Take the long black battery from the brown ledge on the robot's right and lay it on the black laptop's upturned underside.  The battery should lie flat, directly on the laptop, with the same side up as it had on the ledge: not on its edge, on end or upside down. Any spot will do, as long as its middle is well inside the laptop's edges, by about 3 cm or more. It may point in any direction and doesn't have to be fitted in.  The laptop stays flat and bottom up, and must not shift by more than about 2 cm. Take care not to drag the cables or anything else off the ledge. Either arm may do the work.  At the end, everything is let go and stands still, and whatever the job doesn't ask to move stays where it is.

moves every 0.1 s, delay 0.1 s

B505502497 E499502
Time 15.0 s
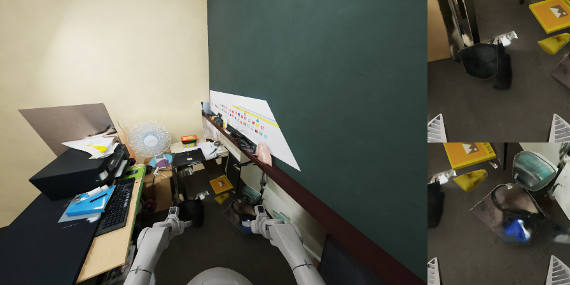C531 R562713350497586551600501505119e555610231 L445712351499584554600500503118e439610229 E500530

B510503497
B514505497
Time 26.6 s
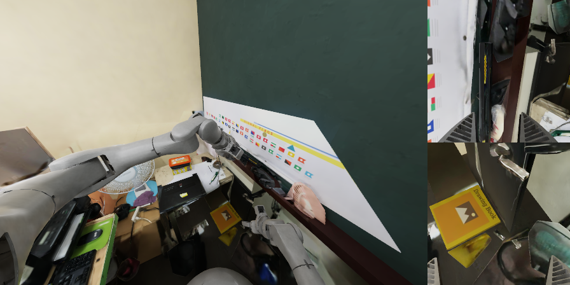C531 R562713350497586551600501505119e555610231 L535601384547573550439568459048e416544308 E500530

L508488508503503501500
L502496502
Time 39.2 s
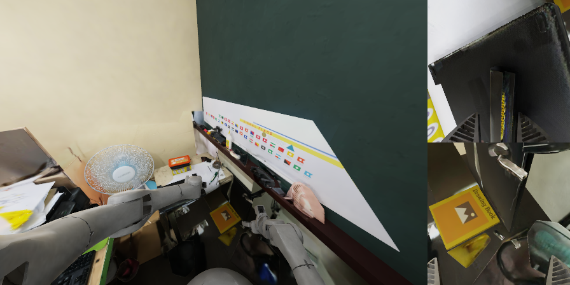C531 R562713350497586551600501505119e555610231 L454693404476580554502556417042e438576303 E500530

L504464484
L506452479
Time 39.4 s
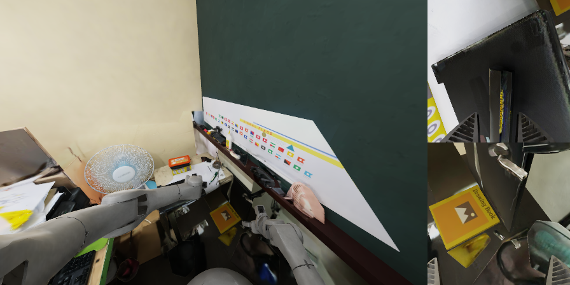C531 R562713350497586551600501505119e555610231 L455689401476581554502556417043e434575303 E500530

L505451481
L504455484
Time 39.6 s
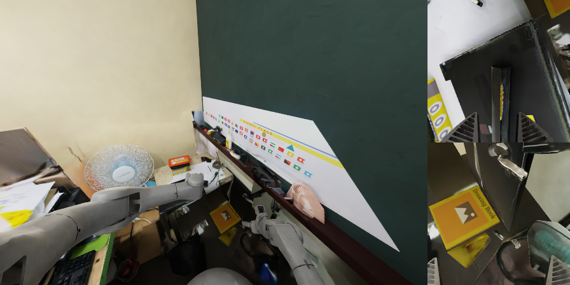C531 R562713350497586551600501505119e555610231 L458680395476581554502556417043e429572303 E500530

L501472493
L498487502
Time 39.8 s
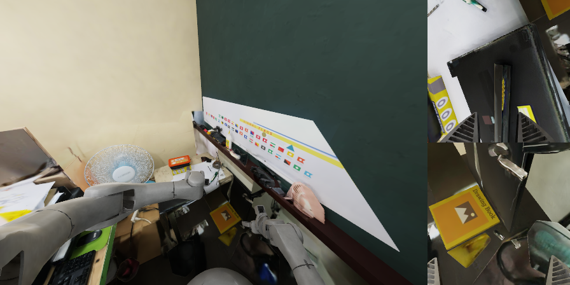C531 R562713350497586551600501505119e555610231 L459673392476581554502556417043e426569304 E500530

L496497503
L497499501
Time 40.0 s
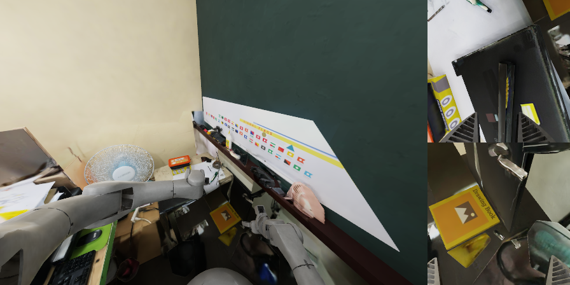C531 R562713350497586551600501505119e555610231 L459671392476580554502556418043e426568305 E500530

L497499501
L497499501
L498499501
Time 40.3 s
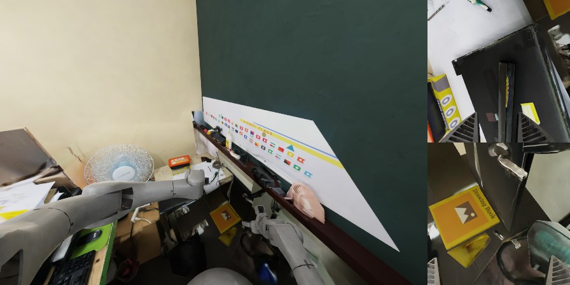C531 R562713350497586551600501505119e555610231 L458671392476580554502557418043e426568305 E500530

hold
hold
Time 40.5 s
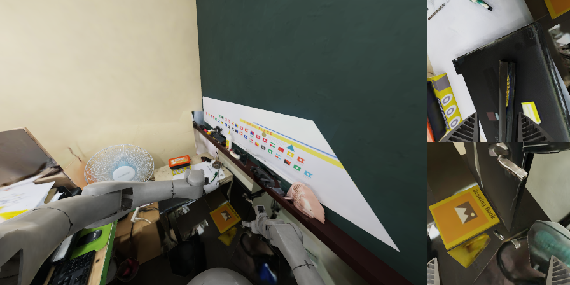C531 R562713350497586551600501505119e555610231 L458671393475580555502557418043e426567305 E500530

hold
hold
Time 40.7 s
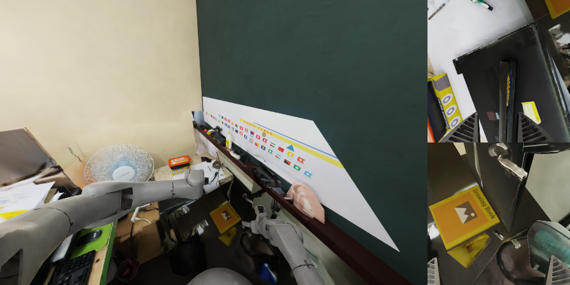C531 R562713350497586551600501505119e555610231 L458671393475580555502557418043e426567305 E500530

hold
hold
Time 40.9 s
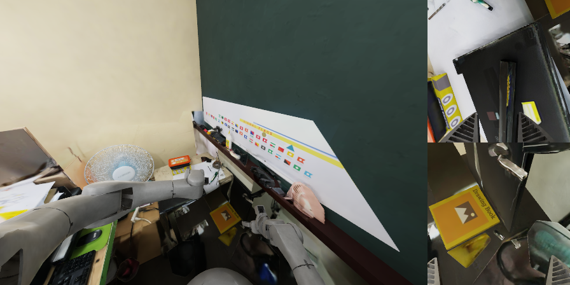C531 R562713350497586551600501505119e555610231 L458671393475580555502557418043e426567305 E500530

hold
hold
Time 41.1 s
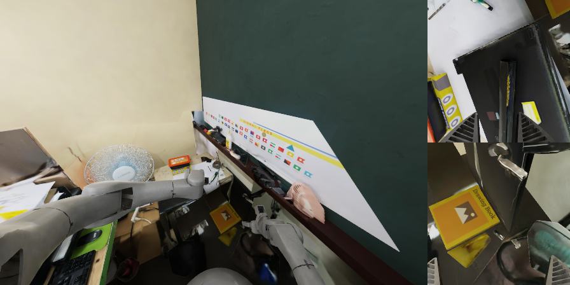C531 R562713350497586551600501505119e555610231 L458671393475580555502557418043e426567305 E500530

hold
hold
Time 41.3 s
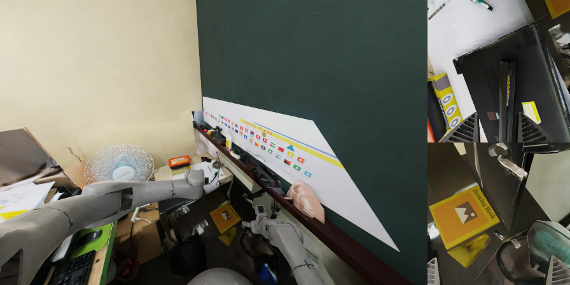C531 R562713350497586551600501505119e555610231 L458671393475580555502557418043e426567305 E500530

hold
hold
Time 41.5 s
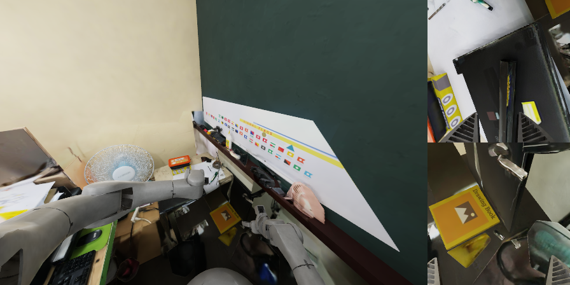C531 R562713350497586551600501505119e555610231 L458671393475580555502557418043e426567305 E500530

done
